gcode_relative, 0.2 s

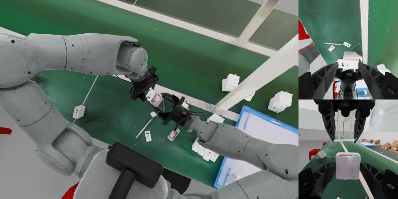R 324 58 169, 17 98 -13, 99 -16 3, 55. L 318 91 233, -1 -30 -95, 100 -10 2, 49. Camera 79 -28 1014, 26 14 -95, 46 -89 0

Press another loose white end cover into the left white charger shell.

T1 G91 G1 X0.0 Y0.0 Z0.0 A0.0 B0.0 C0.0 S15.1
T2 G91 G1 X3.1 Y-12.7 Z-3.4 A-0.4 B-0.6 C-2.7 S38.9
